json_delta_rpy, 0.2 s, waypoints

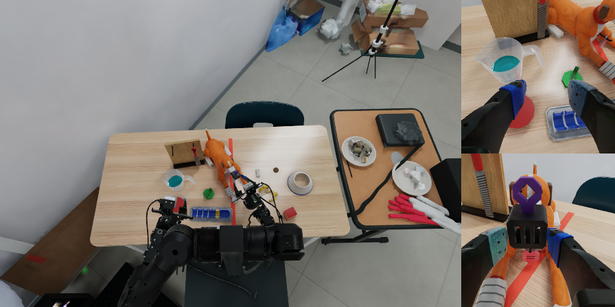R 345 -28 115, 87 50 -1, 50 -87 1, 36. L 223 215 203, 86 -18 -47, -20 -98 1, 39. Camera -122 -6 1276, 46 1 -89, -2 -100 -1

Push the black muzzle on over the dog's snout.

{"right": {"position": {"x": 7.8, "y": 3.9, "z": 0.2}, "rotation": {"roll": -0.3, "pitch": 0.3, "yaw": -0.1}, "grip": 0.00}, "left": {"position": {"x": 0.0, "y": -0.1, "z": -0.1}}}
